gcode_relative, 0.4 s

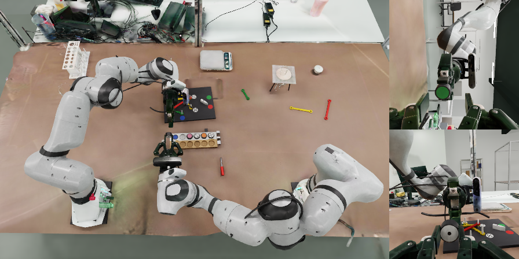R 231 155 157, 100 3 -1, 3 -100 -3, 29. L 302 149 170, -100 -3 0, 0 0 100, 55. Camera -300 28 1286, 45 0 -89, 0 -100 0

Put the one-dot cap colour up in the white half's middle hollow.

T1 G91 G1 X-0.6 Y-0.1 Z-0.4 A0.2 B0.1 C-0.2 S0.6
T2 G91 G1 X0.0 Y0.0 Z0.0 A0.0 B0.0 C0.0 S56.1
